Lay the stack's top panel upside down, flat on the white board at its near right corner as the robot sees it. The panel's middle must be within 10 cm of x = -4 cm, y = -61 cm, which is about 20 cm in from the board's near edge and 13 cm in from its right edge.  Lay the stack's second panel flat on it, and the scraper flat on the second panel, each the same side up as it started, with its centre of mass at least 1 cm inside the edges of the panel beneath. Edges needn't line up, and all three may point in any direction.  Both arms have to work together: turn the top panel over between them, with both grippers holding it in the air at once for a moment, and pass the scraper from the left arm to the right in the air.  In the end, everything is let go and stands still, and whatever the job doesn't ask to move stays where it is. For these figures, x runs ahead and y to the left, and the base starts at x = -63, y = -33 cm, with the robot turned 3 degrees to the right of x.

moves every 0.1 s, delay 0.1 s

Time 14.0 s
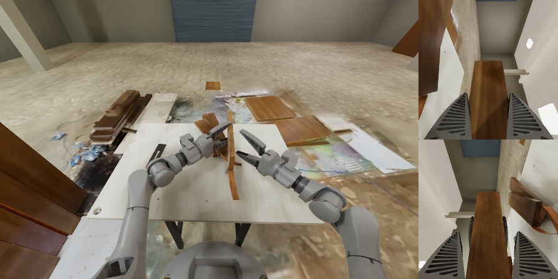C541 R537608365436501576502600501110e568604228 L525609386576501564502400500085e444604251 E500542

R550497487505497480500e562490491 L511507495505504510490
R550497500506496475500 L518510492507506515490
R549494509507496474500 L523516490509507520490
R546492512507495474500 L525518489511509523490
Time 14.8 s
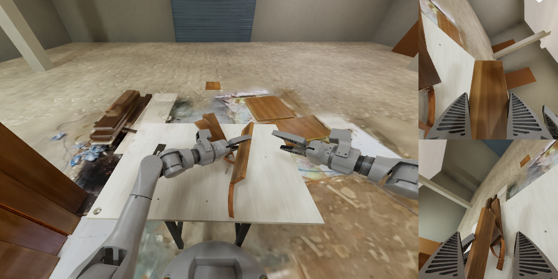C541 R576605367440533573563575518110e608590232 L544619375583527550545416470084e437601260 E500542

R548492514507496474500 L524518490513509525490
R547489514507496475500e533466507 L523517491513509525490
R547490514507496475500e529466505 L523517491513509525490
R548494513506496474500 L523516492513509525490
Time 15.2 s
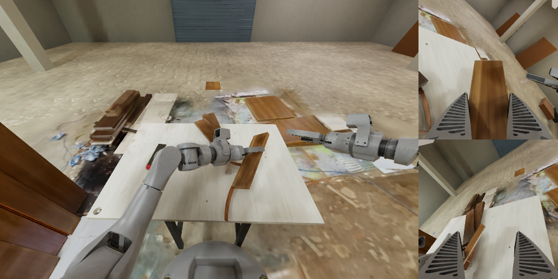C541 R596602373450546573584546528110e620578235 L556627369577546544564441450084e438597269 E500542

R546494513506496475500 L523516493513509525490
R546493513506496475500 L524514494513509524490
R539494510505497479500 L525515494513509523490
R532495509504497482500 L524518495513508524490
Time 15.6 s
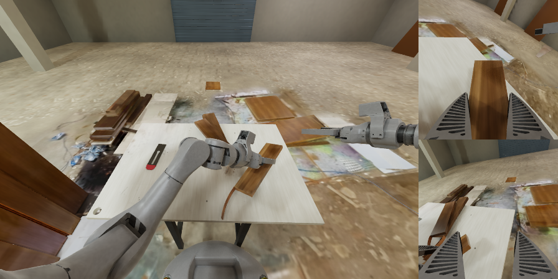C541 R614600378465555576593513534110e627569236 L567634363566562543569473433084e445593280 E500542

R521498506502498488500 L520525498512507521490
R514498503502498492500 L517529499510506517490e520483523
R507499501501499496500 L507528505507503510490e509488515
L502521509505500504490
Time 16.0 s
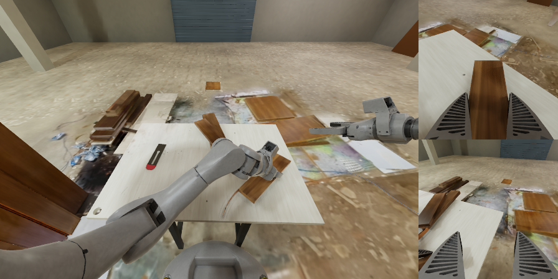C541 R621600379470557576593500537110e629565236 L575646359554571545566497425084e454588288 E500542

L499517507503499502490
L496515506
L496510506
L496508506
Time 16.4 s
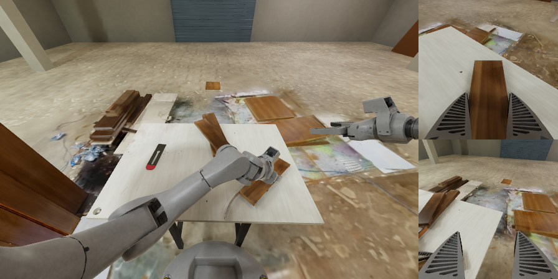C541 R621599379470557576593500537110e629565236 L576651359554571546566498425084e455587289 E500542

L496506506
L496505505e497497504
L496503505e497497504
L497501504
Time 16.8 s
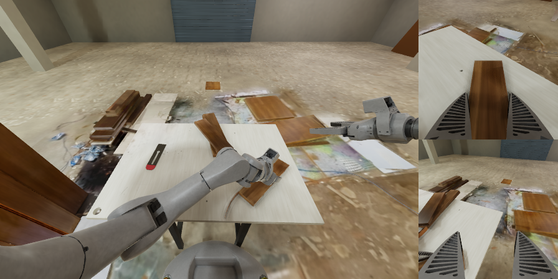C541 R621599379470557576593500537110e629565236 L575653361553571547566500425084e454587289 E500542

L499501501
hold
hold
hold
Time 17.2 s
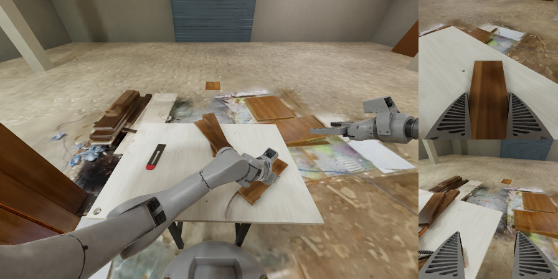C541 R621599379470557576593500537110e629565236 L575653361553570548567501425084e454586290 E500542

hold
L499501500500500500522
L499501499500500500522
L500501499500500500520
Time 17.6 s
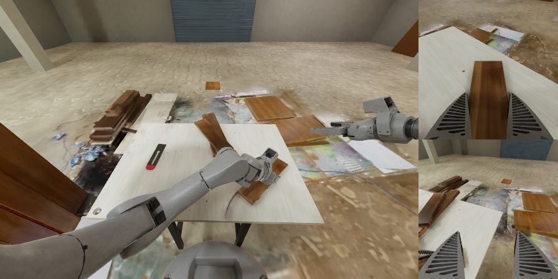C541 R621599379470557576593500537110e629565236 L574653361553570548567501426101e454586290 E500542

hold
hold
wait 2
L498494498
L495487496
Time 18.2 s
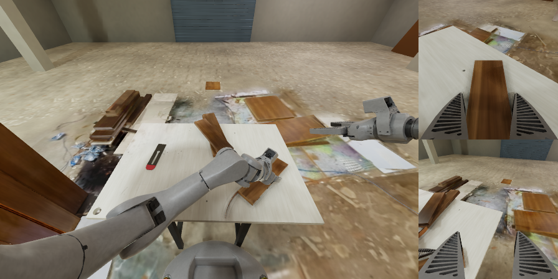C541 R621599379470557576593500537110e629565236 L575652361553570548567501425103e453587289 E500542

L483475492
L473465489
L456470495501497500500
L444479501502494500500
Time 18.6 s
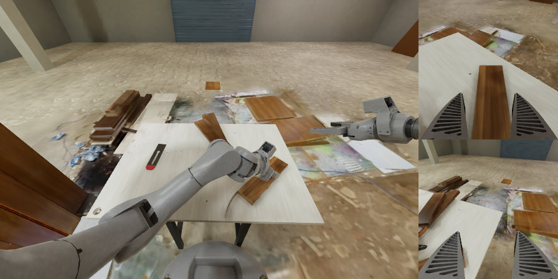C541 R621599379470557576593500537110e629565236 L565639359553569550568500427103e446589286 E500542

R492502503 L435488504501493500500
R485504505 L435491504501493499500e450499483
R466508511499498500500 L434492506502493499500e446493484
R453510516498498500500 L430490512503492500500
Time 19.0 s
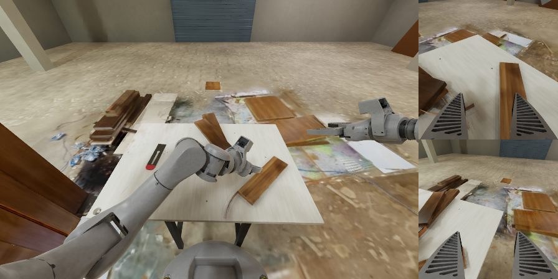C541 R615603381470559575593500536110e628566238 L540633362549567556575500434103e429590278 E500542

R443508522499497499500 L432492511502492500500
R439506525500497499500 L435495507501493500500
R439504527500498499500e487515537 L436498507500493500500e454480477
R439501528500498499500e481520542 L435500507500492500500e455476478
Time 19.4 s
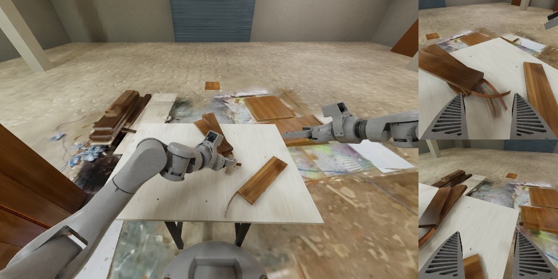C541 R592613388469563571592501539110e625569248 L514629367544565562582500443103e412586269 E500542

R435499530501497499500 L430502512501490501500
R435499530501497500500 L433505510500491501500
R435500530501498500500 L437509508498492500500
R436502530501498500500 L437511509498491500500
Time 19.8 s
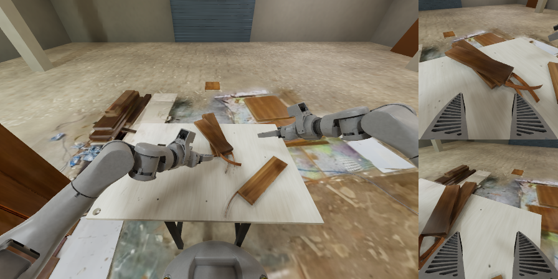C541 R568619397468566568591500542110e615577264 L487629373535564568589500454103e398578260 E500542

R434504528500497500500 L436516509497490501500
R435505527500498500500 L437518509497491501500
R434506527500498500500 L437518510497491501500
R433508526499497500500 L435518511497490502500
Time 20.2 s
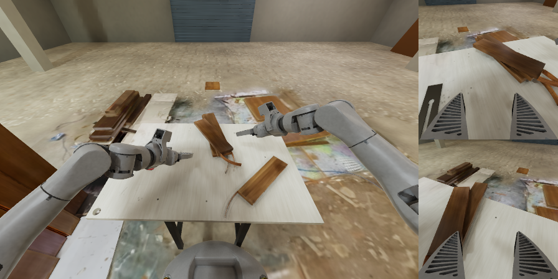C541 R543625407467567566590500544110e599582279 L462634378526567570594499467103e392573253 E500542

R433508526499497500500 L434518512497489502500
R434507527499498499500 L435517513498489502500
R437506524499498500500 L440516513498491502500
R440504523500498500500 L443514512498492502500
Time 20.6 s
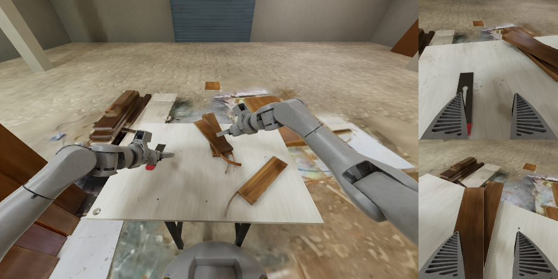C541 R519632415467571562588500547110e582582290 L439641382516570570598498480103e389570250 E500542

R457501518 L455508511499493503500
R469498512500499500500 L467502510500495503500e501502500
R486496507 L481499507501498502500
R493495504e500495504 L489500503
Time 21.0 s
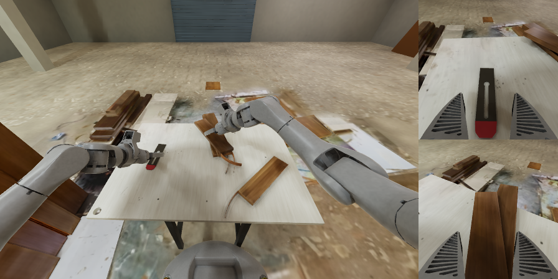C541 R508634420466571561588501547110e571579296 L428643385511571570599498486103e389569250 E500542

R497496503 L492500502
R499495503 L492499503501499503500
R498495503 L492498503501499503500
R498496502 L492498503
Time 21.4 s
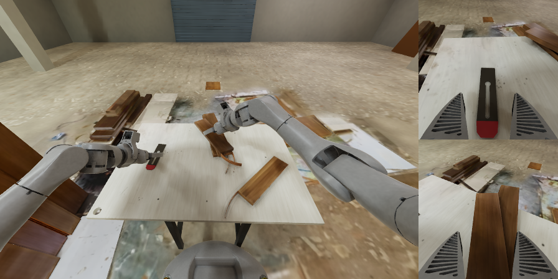C541 R508634420467571562588500547110e571578297 L427644385510571570599499487103e389569250 E500542

R498497501 L496499502
R498499500 L497499501
hold
hold
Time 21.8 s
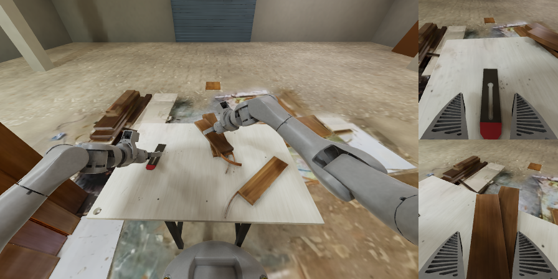C541 R507633421467571562588500548110e571578297 L426644386509571570599500487103e389569250 E500542

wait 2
R498505503
R497511506
R496516510
R495518512501499500500
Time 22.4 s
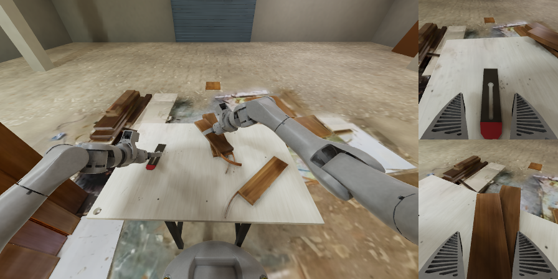C541 R506637422466571562588500548110e570578298 L426644386509571570599500487103e389569250 E500542

R495515510
R497511508
R498507506
R499505504
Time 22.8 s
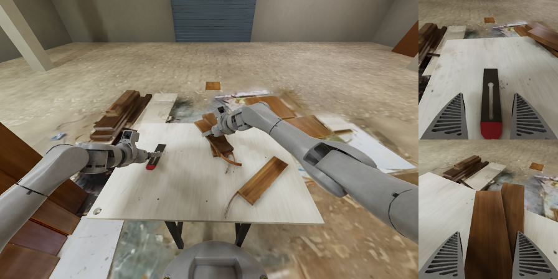C541 R504643425465571562587500548110e567577298 L426644386509571570599500487103e389569250 E500542

R500503503
R500502502
hold
hold
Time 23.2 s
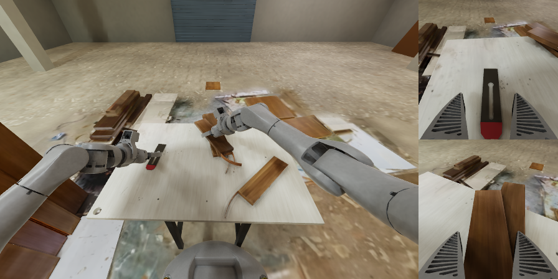C541 R504643426465571562588501548110e566576299 L426644386509571570599500487103e389569250 E500542

hold
hold
hold
hold
R500500500500500500460
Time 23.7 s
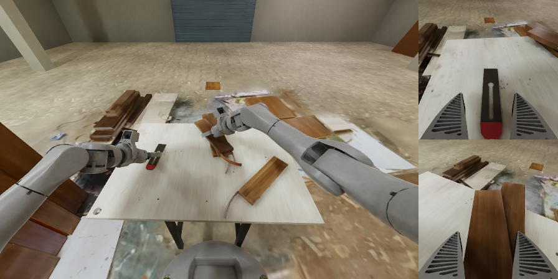C541 R504643426466571562587500548110e566576299 L426644386509571570599500487103e389569250 E500542

R500500500500500500460
R500500500500500500460
R500500500500500500460
R500500500500500500460
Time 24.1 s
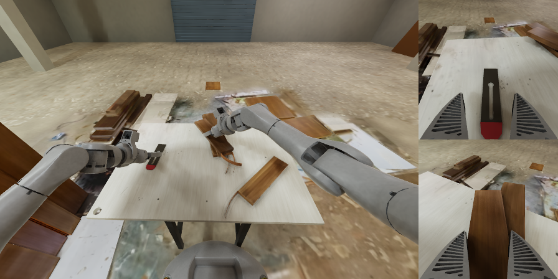C541 R504643426466571562587500548085e566576299 L426644386509571570599500487103e389569250 E500542

R500500500500500500460
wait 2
R500492500
R500485500
R506467494
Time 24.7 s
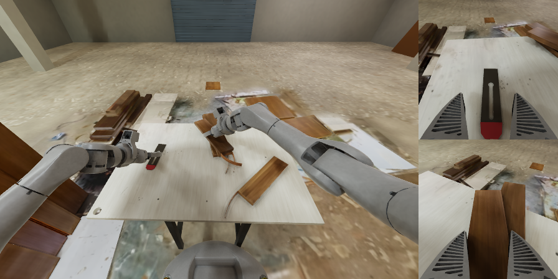C541 R504642426466571562587500549085e567577298 L426644386509571570599500487103e389569250 E500542

R512453489500502501490
R528467471500504500490
R539490454499505500490
R546507444498505499490
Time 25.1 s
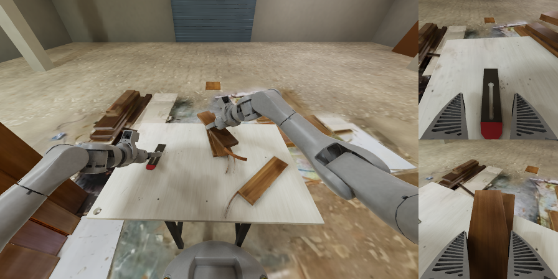C541 R513626417468570564590500544085e575580293 L426644386509571570599500487103e389569250 E500542

R546510443499505499490
R545510442499505500490
R545511442498505500490e539518451
R544512442498505499490e543511450
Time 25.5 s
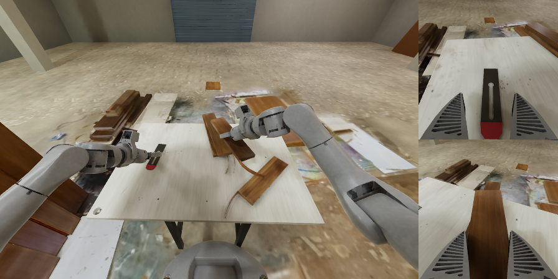C541 R530627396472570566593501538085e587590276 L426644386509571570599500487103e389569250 E500542

R549508446499505498490
R548506446499505499490
R545508443499505500490
R543512442499505499490e545486433
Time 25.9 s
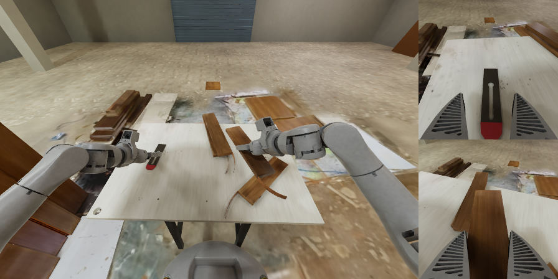C541 R550627377479569569596500530085e602591255 L426644386509571570599500487103e389569250 E500542

R542516441498505499490e544478429
R534530452498504499490
R523545461497502500490
R509543475
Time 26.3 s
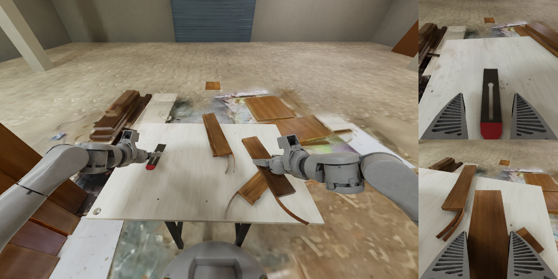C541 R563636360482570569597500524085e612587233 L426644386509571570599500487103e389569250 E500542

R505534488
R501524495
R501516498
R500510499
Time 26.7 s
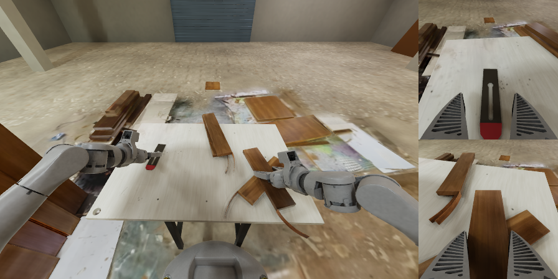C541 R564646357483571568597501524085e613586226 L426644386509571570599500487103e389569250 E500542

R500507499
R501504499
R500503499
R500502499
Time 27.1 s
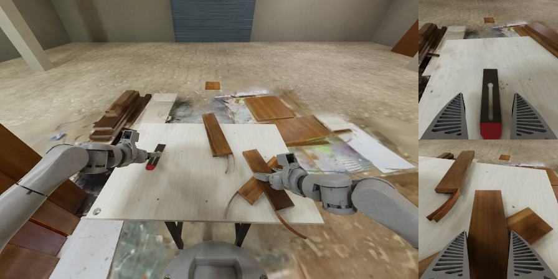C541 R564648357483571568597501524085e612586225 L426644386509571570599500487103e389569250 E500542

hold
hold
hold
R500501499500500500520 L502505502500500500468
R500501499500500500520 L503510505500500500468
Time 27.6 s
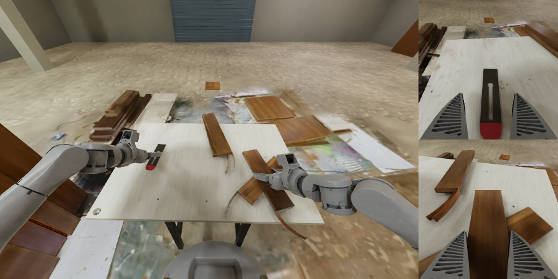C541 R564648357483571569597501524085e612586225 L427644386509571570599501487086e389570250 E500542

R500501499500500499519 L503515508500500500486
R500501499500500499505 L503515511501500499505
R501494498 L503512510
R501488497 L502509508
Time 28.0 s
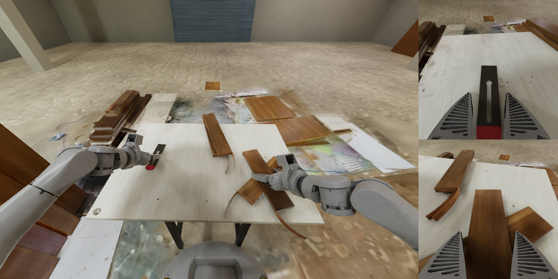C541 R564647357483571569597500524103e613586225 L428651388509571570599500487071e391571253 E500542

R502478493 L502505506
R502471489 L501504504
R501476490 L501502503
R500485491 L501502503
